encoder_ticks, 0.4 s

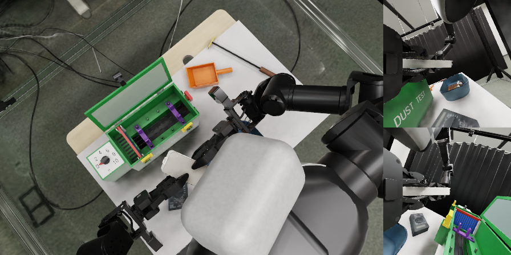R joints -1 -46 41 -96 -70 30 55, 211 -16 201, -5 100 -2, 39 0 -92, 28. L joints -31 58 -88 -96 -89 -6 51, 207 26 199, -5 -100 -3, 40 0 -92, 28. Camera 153 42 1222, 14 -12 -98, -66 -75 0
2035,1524,2518,951,1252,2393,2673,28,1690,2706,1042,957,1036,1978,2626,28

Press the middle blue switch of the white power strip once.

2035,1524,2518,951,1252,2393,2673,49,1690,2706,1042,957,1036,1978,2626,13
